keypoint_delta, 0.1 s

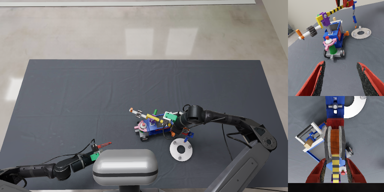R 177 983 313, -24 96 11, -40 1 -92, 40. L -149 992 199, 82 33 46, 37 29 -88, 49. Camera 1208, 2 89 45, 100 -2 0

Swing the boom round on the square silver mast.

R503491499501499503498499495 L500500500502501496498499504
